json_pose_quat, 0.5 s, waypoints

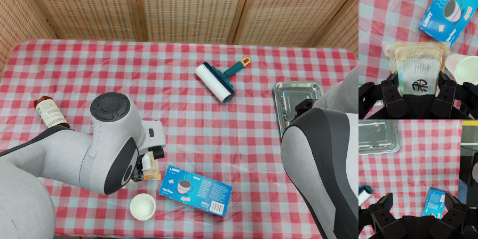R 330 -244 316, -1 1 -100, -100 -2 1, 85. L 303 129 123, -10 -2 -99, -95 -28 10, 61. Camera 159 3 862, 36 2 -93, 8 -100 1
{"right": {"position": [0.330, -0.244, 0.316], "rotation": [0.001, 0.714, -0.700, -0.006], "gripper": 0.085}, "left": {"position": [0.303, 0.129, 0.123], "rotation": [0.036, 0.800, -0.598, -0.034], "gripper": 0.061}}

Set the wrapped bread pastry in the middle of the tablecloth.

{"left": {"position": [0.306, 0.118, 0.144], "rotation": [0.042, 0.803, -0.593, -0.032]}}
